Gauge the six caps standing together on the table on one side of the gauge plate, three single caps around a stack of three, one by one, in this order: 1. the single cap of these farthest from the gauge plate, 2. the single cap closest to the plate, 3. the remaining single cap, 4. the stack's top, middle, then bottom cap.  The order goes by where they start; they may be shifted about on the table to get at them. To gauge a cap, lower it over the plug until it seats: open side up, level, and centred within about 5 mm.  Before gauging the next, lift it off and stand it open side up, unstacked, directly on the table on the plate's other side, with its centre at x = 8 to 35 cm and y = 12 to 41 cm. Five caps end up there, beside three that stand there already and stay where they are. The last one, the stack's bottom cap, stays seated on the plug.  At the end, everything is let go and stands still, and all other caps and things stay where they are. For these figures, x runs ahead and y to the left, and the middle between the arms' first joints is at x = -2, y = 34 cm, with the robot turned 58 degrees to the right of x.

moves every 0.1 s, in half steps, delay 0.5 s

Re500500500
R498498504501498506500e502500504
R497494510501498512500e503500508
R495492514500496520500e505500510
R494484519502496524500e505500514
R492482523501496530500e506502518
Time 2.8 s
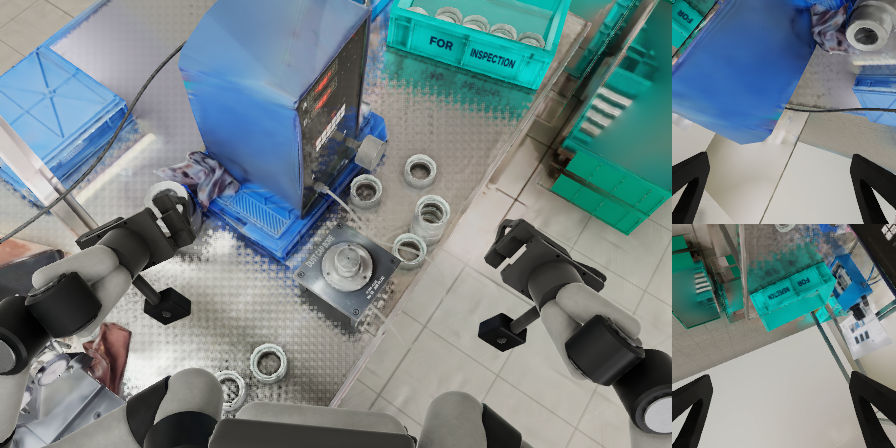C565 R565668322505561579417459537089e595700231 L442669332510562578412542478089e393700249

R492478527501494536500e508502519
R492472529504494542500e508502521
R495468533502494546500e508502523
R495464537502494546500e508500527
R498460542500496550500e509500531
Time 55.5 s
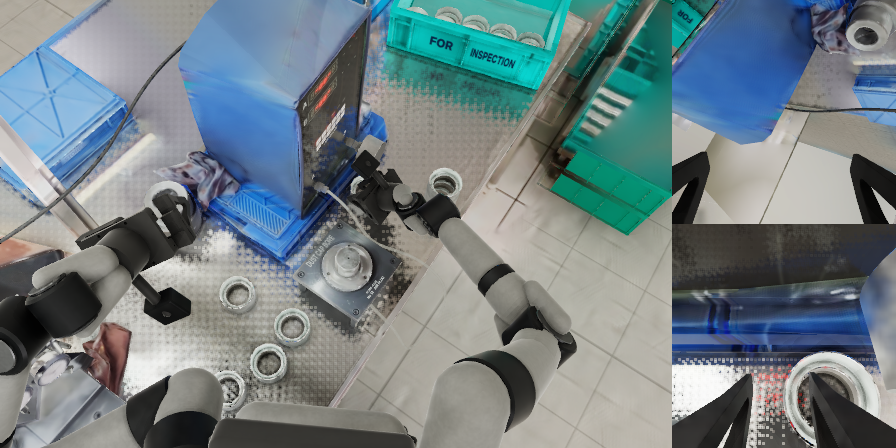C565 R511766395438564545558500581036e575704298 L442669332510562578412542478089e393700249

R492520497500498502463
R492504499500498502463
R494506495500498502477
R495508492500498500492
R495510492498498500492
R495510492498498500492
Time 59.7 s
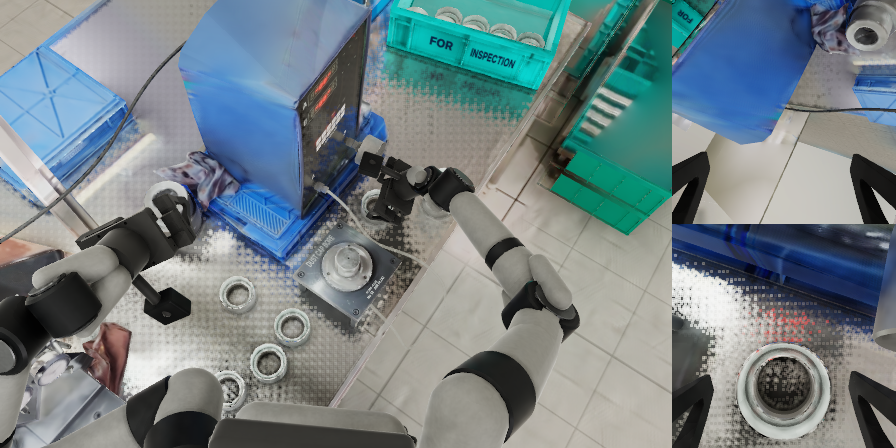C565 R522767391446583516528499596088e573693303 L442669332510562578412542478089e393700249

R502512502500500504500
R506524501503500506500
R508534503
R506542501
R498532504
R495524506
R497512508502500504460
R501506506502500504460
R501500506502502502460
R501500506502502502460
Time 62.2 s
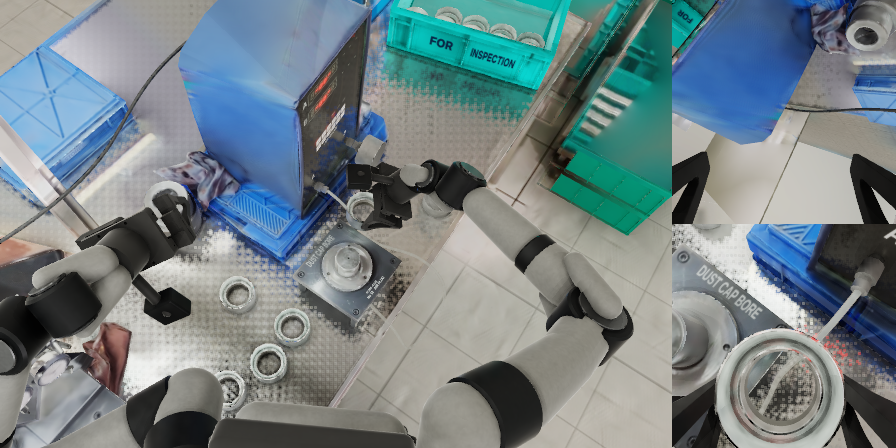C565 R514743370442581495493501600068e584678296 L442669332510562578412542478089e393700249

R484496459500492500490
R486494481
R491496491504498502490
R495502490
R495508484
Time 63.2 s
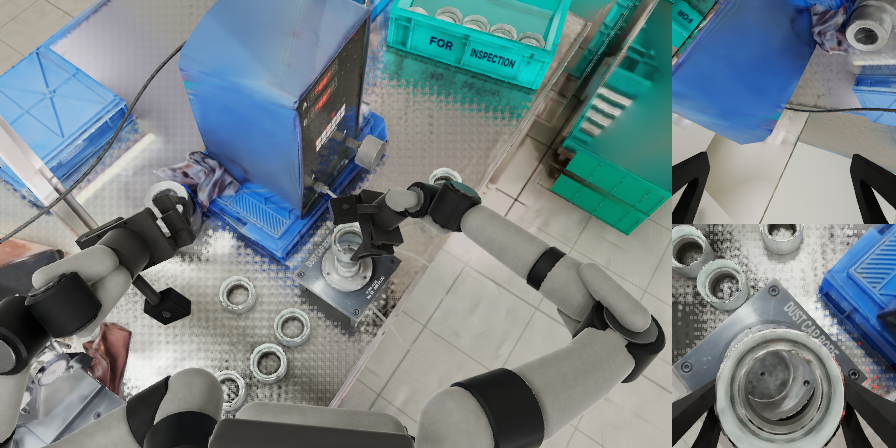C565 R507739352443581486477501597068e588671290 L442669332510562578412542478089e393700249

R496502494
hold
R500498504
R500498504
R500498504
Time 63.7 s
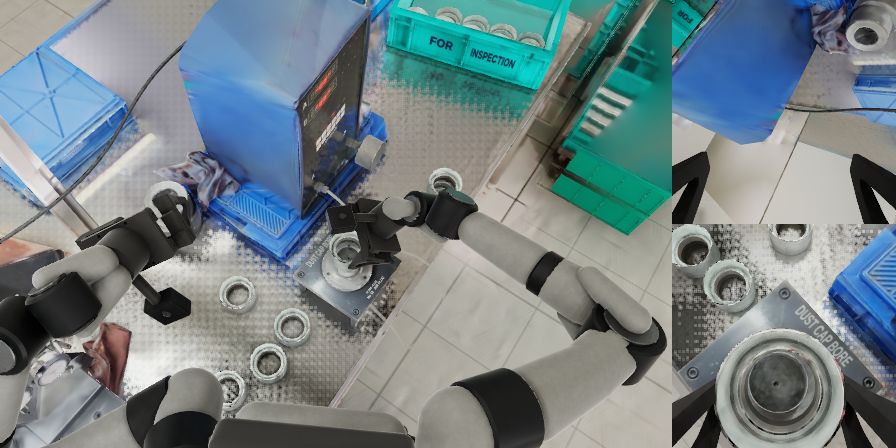C565 R506740349443581485476501597068e588672289 L442669332510562578412542478089e393700249

hold
hold
hold
hold
R504508502
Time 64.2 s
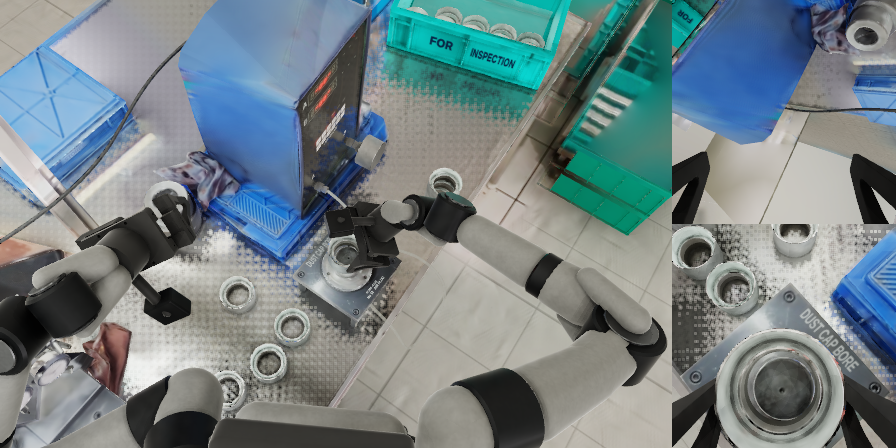C565 R505741348443581485476501597068e588672289 L442669332510562578412542478089e393700249

R508516501
R506524501
R502526500
R502530498
R498530498
R496530498
R494528499
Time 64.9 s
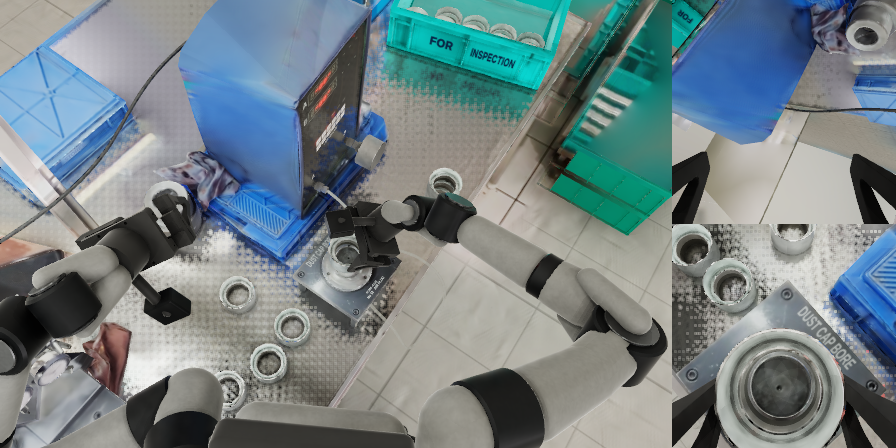C565 R506742349443581486475499597068e589672289 L442669332510562578412542478089e393700249

R496524498
R494514499
R494510499
R496512500
R496518498
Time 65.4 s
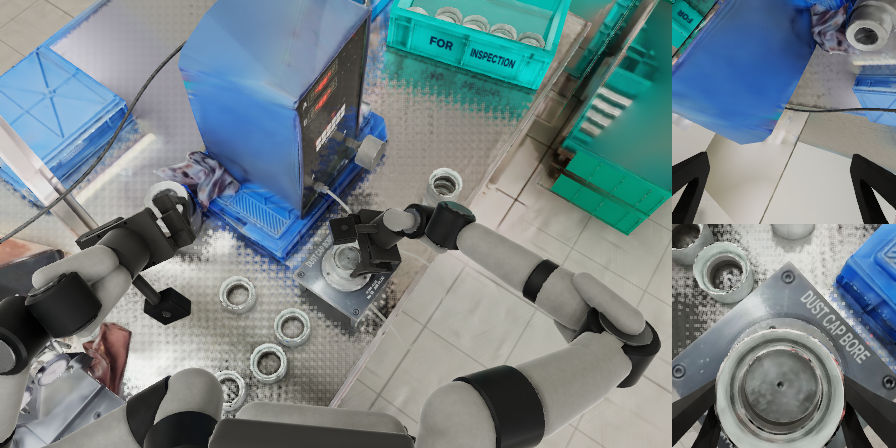C565 R507750349444581486476500597068e588676289 L442669332510562578412542478089e393700249

R496518498
R496514498
R496508498
R496506498
R498506498
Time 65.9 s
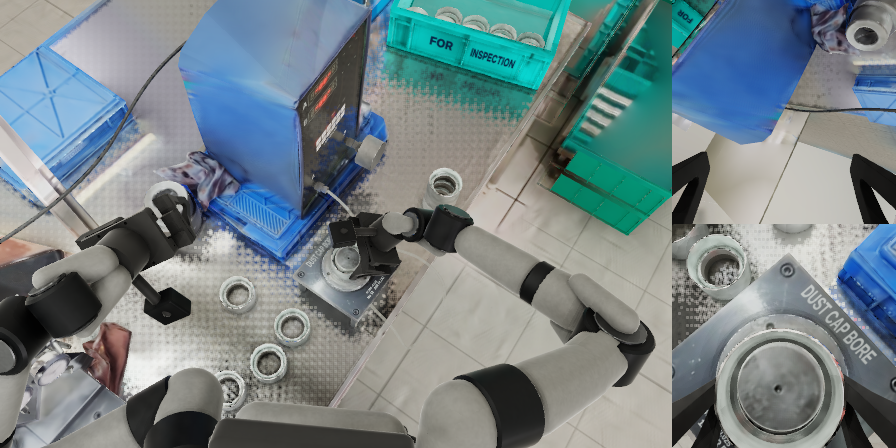C565 R507752349444582487476499597068e588677290 L442669332510562578412542478089e393700249

R498506498
R498506498
R498506498
R498506498
R500506498
R502506498
R502506498
R500494498
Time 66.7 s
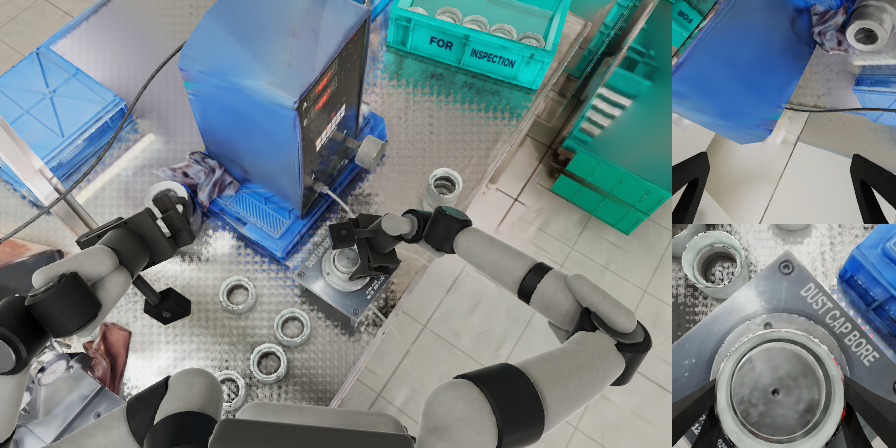C565 R507753349443581487476499597068e588678290 L442669332510562578412542478089e393700249

R498484498
R498466498
R500452496
R500438500
R502438504
R500436500500496500490
R495434492500492502490
R487446469502486502490
R484462449502482500490
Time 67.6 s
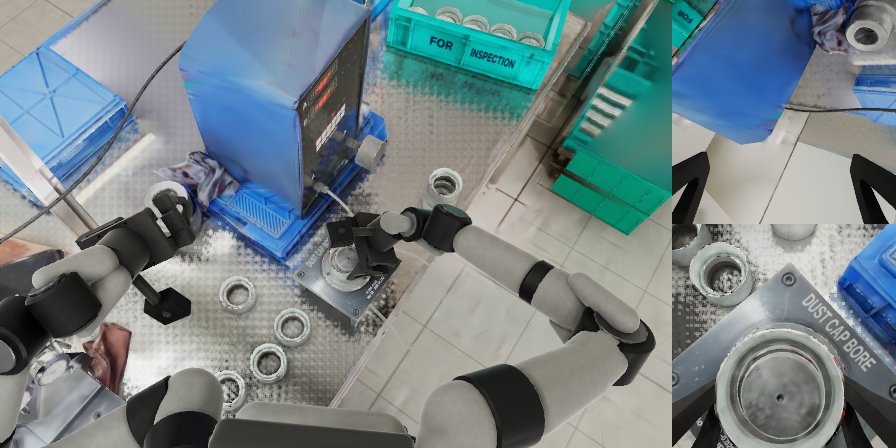C565 R506749348443581486476500597068e588676290 L442669332510562578412542478089e393700249

R480484433500478500490
R482500431500480500490
R484508435500482500490
R483510437502484500490
R481514439502486500490
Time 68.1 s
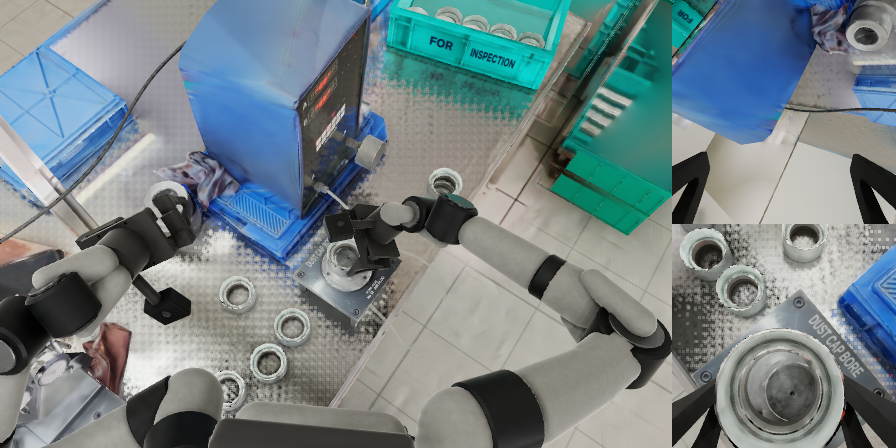C565 R504737343444581482469499595068e589670288 L442669332510562578412542478089e393700249

R481520439500486500490
R483526443500488502490
R481532445502488502490
R481538445500490502490
R482540451500492502490
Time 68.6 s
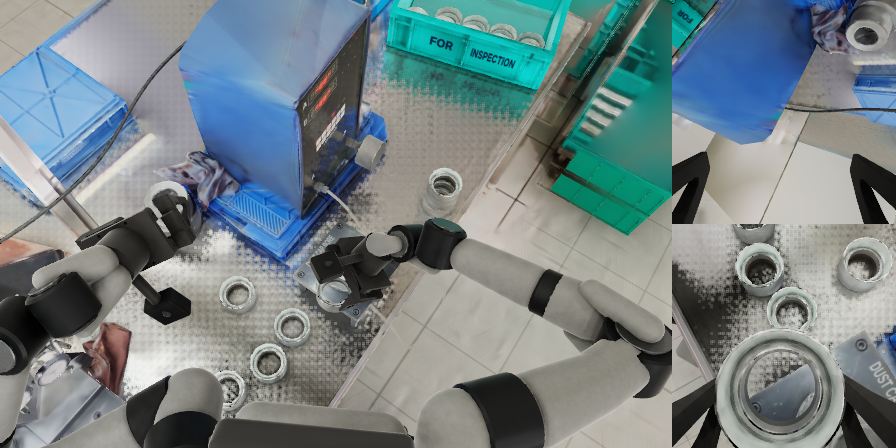C565 R499741326448581473454500589068e590669285 L442669332510562578412542478089e393700249

R480542456500494502490
R478546456500494502490
R481550462
R485554467500496500490
R492532483
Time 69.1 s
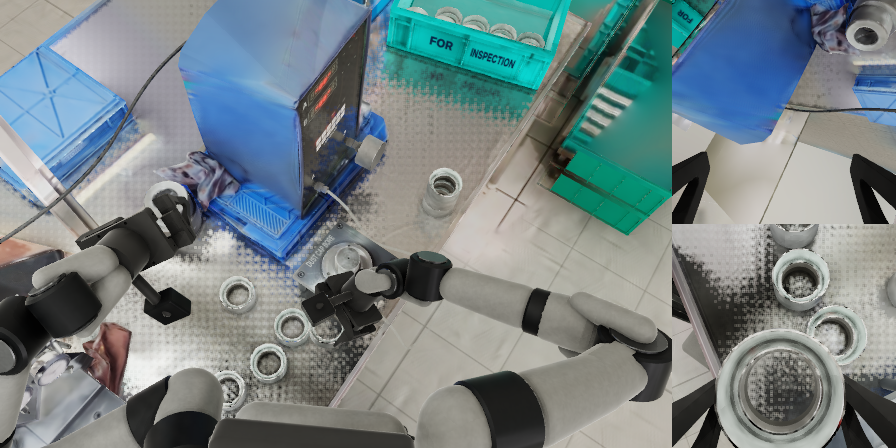C565 R497750314451581470448500585068e591672284 L442669332510562578412542478089e393700249

R493528487
R491528487
R491532485
R495522484
R496514498
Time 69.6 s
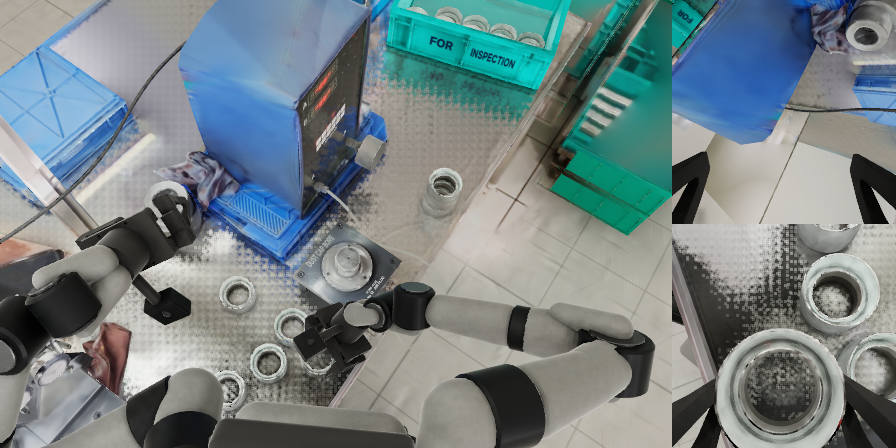C565 R493763304451581467444500583068e589680286 L442669332510562578412542478089e393700249

R496514502
R498516502
R498514500
R496512498
R494508497
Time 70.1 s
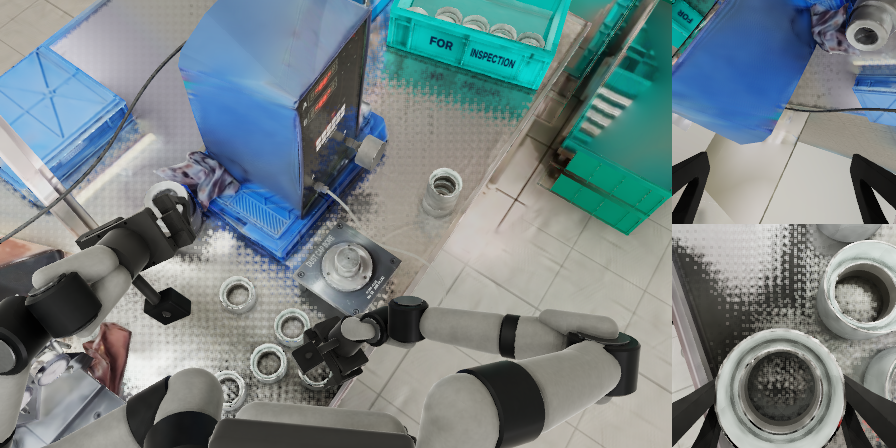C565 R492770301451581467444500583068e588685287 L442669332510562578412542478089e393700249

R494508497
R496508498
R496502500
hold
hold
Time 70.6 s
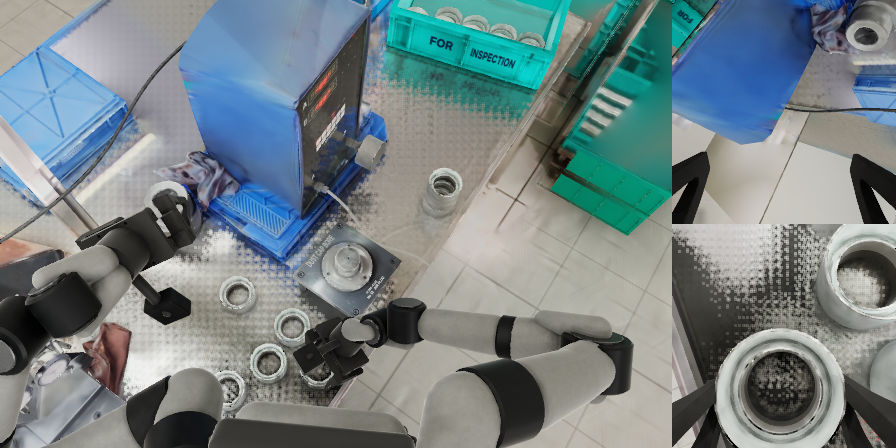C565 R492775302452582468445500583068e587687287 L442669332510562578412542478089e393700249

hold
R500498500500500500514
R500496500500500500514
R500478500500500500513
R500460500
R504442502500502500510
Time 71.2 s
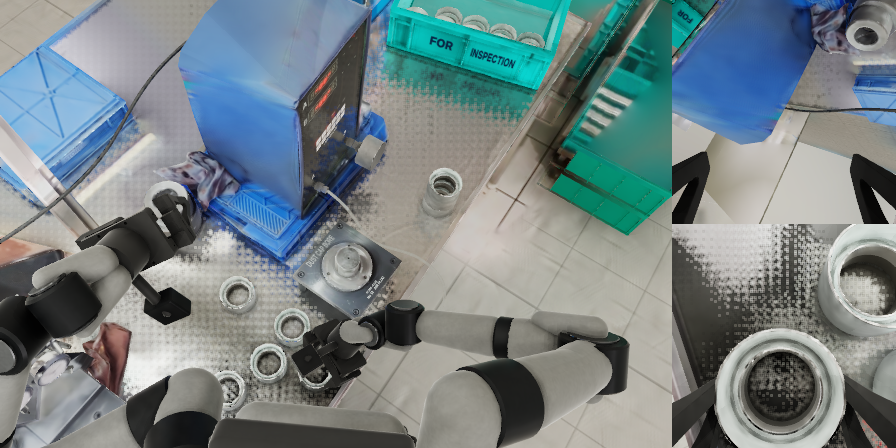C565 R491776301451581468444500583068e587689288 L442669332510562578412542478089e393700249

R515440509500502498509
R538432523498508498506
R552422540500514500500
R561434551502518500500
R556450547500516500500
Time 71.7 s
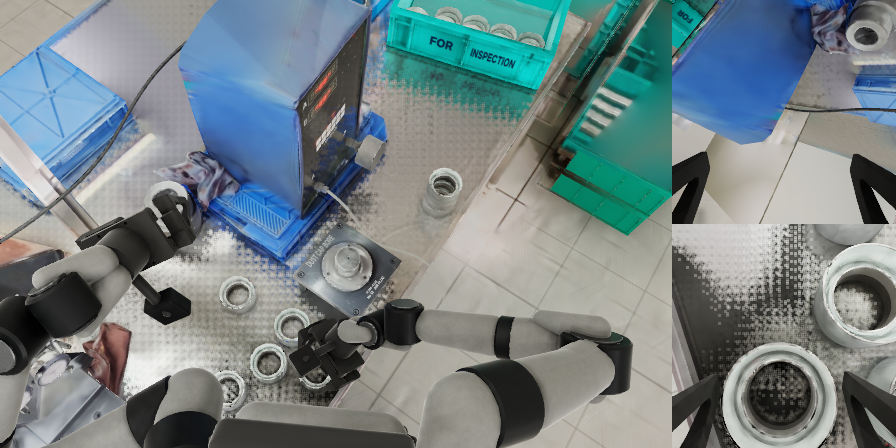C565 R490771300450580467444498583082e588686287 L442669332510562578412542478089e393700249

R552466550498516500500
R551472552498518500500
R553480558498518500500
R553484558498518500500
R551488560500518502500
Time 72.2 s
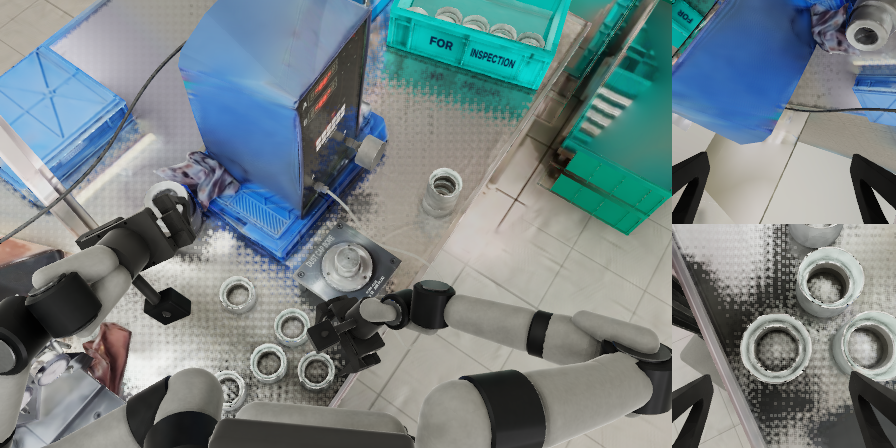C565 R499756307447580472452499587089e593673280 L442669332510562578412542478089e393700249

R549490558498518502500
R551494558498518502500
R549496556498518502500
R547496554498518502500
R547494556498518502500
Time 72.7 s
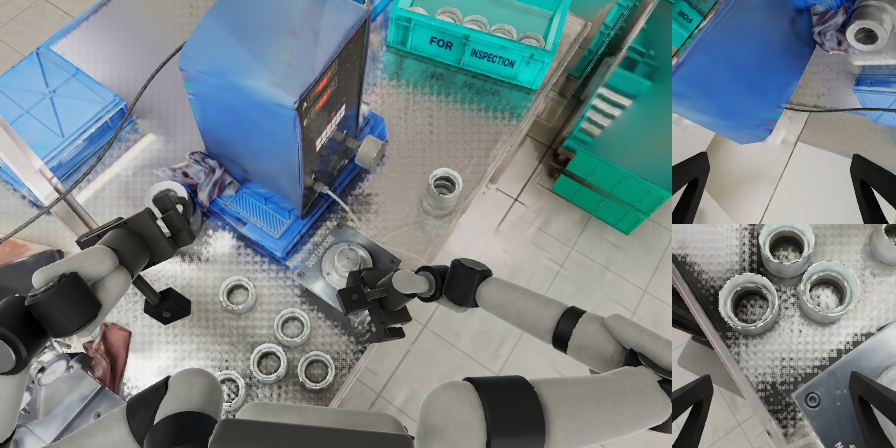C565 R511750322441578480466499594089e596668275 L442669332510562578412542478089e393700249

R547494556498518502500
R547494556498518504500
R545492556498518504500
R543492557498516504500
R539492557500516504500
